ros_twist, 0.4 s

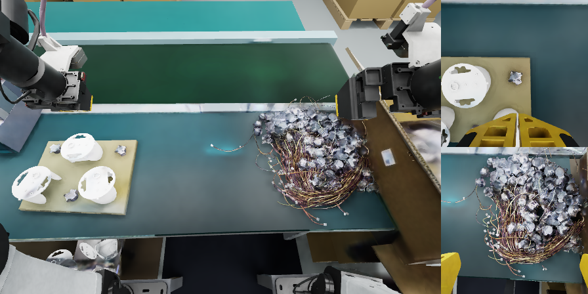R 281 -259 306, 46 3 -89, 3 -100 -2, 94. L 370 297 222, 32 -1 -95, 2 -100 2, 0. Camera 59 6 551, 52 -2 -85, -3 -100 1

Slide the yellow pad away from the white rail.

right_twist: {linear: {x: 0.000, y: 0.000, z: 0.000}, angular: {x: 0.00, y: 0.00, z: 0.00}}
right_gripper: {position: 0.094}
left_twist: {linear: {x: 0.086, y: 0.027, z: -0.108}, angular: {x: 0.00, y: 0.19, z: -0.01}}
left_gripper: {position: 0.000}
